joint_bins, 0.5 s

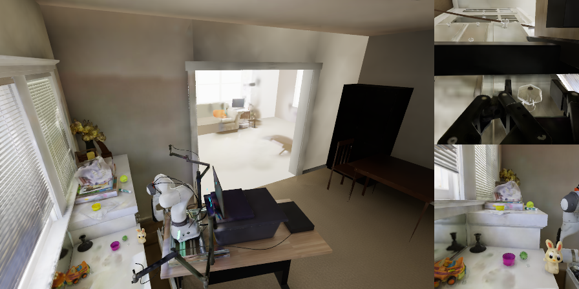R joints -60 89 -7 -92 26 83 -96, 116 -97 -384, -4 100 8, 1 -7 100, 53. Camera -70 1235 1011, -16 -91 -37, -98 18 0

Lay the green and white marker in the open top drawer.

128 128 128 129 128 128 128 154
